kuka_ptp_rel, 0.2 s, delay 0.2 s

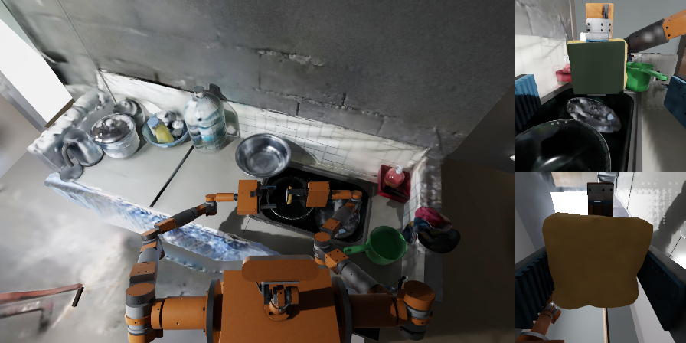R joints 146 -116 -6 -66 5 126 -29, 517 -98 350, 4 100 -5, 1 -5 -100, 54. L joints -129 -74 166 -61 18 -50 -56, 513 -17 346, -2 -100 4, -100 2 1, 88. Camera -116 37 1493, 56 1 -83, -1 -100 -2

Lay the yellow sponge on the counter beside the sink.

R: PTP_REL {A1 -0.01, A2 0.07, A3 0.01, A4 0.05, A5 -0.01, A6 0.00, A7 -0.03}
R: GRIP(43.6)
L: PTP_REL {A1 -0.11, A2 0.17, A3 0.38, A4 -0.83, A5 0.33, A6 1.06, A7 -0.30}
L: GRIP(87.0)
